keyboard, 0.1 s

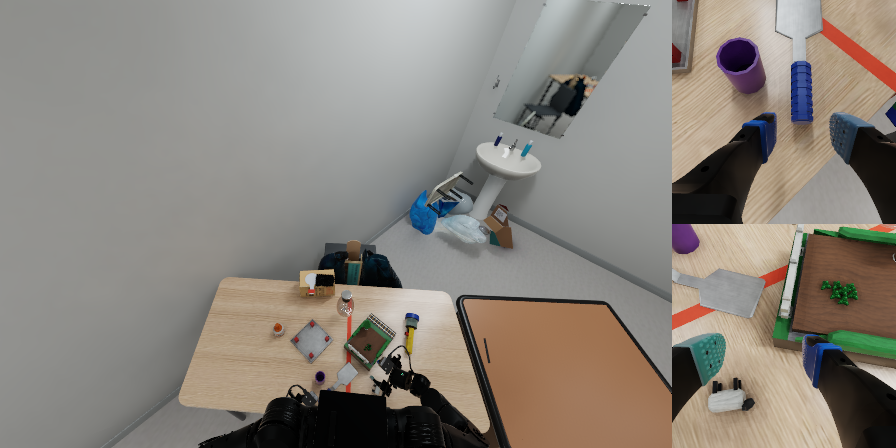R 181 1120 297, -65 64 41, 54 1 84, 57. L -50 1138 193, 53 69 50, 68 2 -74, 41. Camera 1195, 2 72 70, 100 -2 0

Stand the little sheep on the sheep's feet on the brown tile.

R> d3 f1 s5 i2 q2 j3
